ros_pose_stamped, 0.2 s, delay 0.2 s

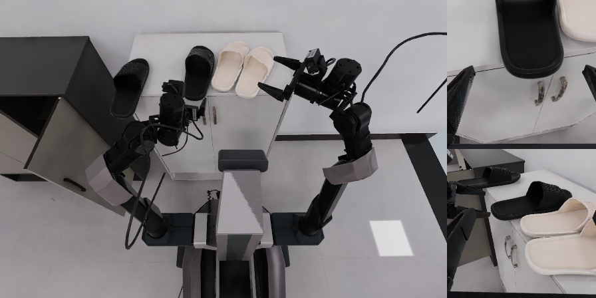R 303 -84 633, 48 87 6, 87 -48 0, 106. L 305 157 523, 93 -16 -32, -17 -99 0, 102. Camera -166 48 1080, 46 0 -89, -1 -100 0
right_pose: {position: {x: 0.3033, y: -0.0841, z: 0.6327}, orientation: {x: -0.592, y: -0.349, z: -0.626, w: 0.369}}
right_gripper: {position: 0.1060}
left_pose: {position: {x: 0.3050, y: 0.1571, z: 0.5234}, orientation: {x: 0.809, y: -0.069, z: 0.582, w: 0.051}}
left_gripper: {position: 0.1022}

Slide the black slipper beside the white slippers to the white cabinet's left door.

left_pose: {position: {x: 0.3150, y: 0.1481, z: 0.5179}, orientation: {x: 0.807, y: -0.064, z: 0.585, w: 0.048}}
left_gripper: {position: 0.1026}
